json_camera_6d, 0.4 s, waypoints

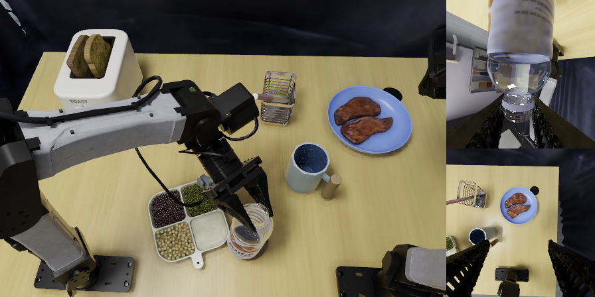R 381 -100 521, 2 8 100, 100 3 -2, 94. L 60 116 525, 56 83 1, 77 -52 37, 39. Camera 713, -2 -50 -87
{"right": {"position": [0.381, -0.100, 0.521], "rotation": [0.030, -0.996, 0.083, 0.999, 0.028, -0.025], "gripper": 0.094}, "left": {"position": [0.060, 0.116, 0.525], "rotation": [-0.314, 0.199, 0.928, 0.768, -0.522, 0.372], "gripper": 0.039}}

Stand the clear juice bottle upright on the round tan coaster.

{"right": {"position": [0.381, -0.100, 0.521], "rotation": [0.030, -0.996, 0.083, 0.999, 0.028, -0.024], "gripper": 0.094}, "left": {"position": [0.062, 0.113, 0.526], "rotation": [-0.292, 0.153, 0.944, 0.768, -0.551, 0.326], "gripper": 0.000}}
